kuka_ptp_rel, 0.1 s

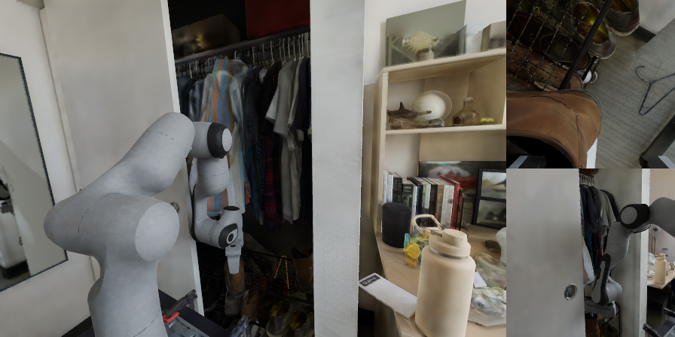R joints 13 50 3 -124 12 178 102, 498 136 -93, 5 7 -100, -81 -58 -8, 57. Camera -158 -408 490, 83 53 -17, 52 -85 -6

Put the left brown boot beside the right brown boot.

PTP_REL {A1 0.02, A2 0.41, A3 -0.02, A4 0.30, A5 -0.04, A6 0.05, A7 -0.03}
GRIP(57.0)
